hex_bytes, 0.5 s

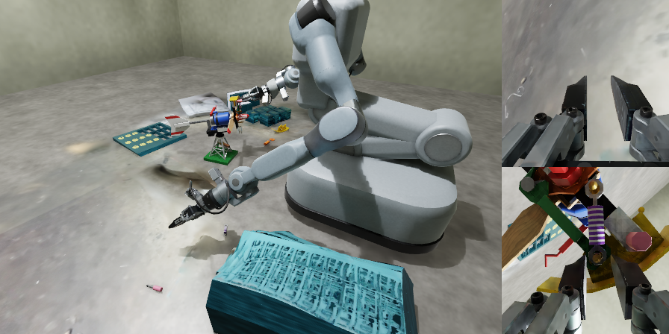R -52 439 1332, -93 37 -5, -22 -65 -72, 22. L -263 652 635, -83 53 -20, 22 62 75, 20. Camera 770, 0 54 84, 100 -1 0

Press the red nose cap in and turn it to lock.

800800800800800800C8855365A9225D76A6670CBA
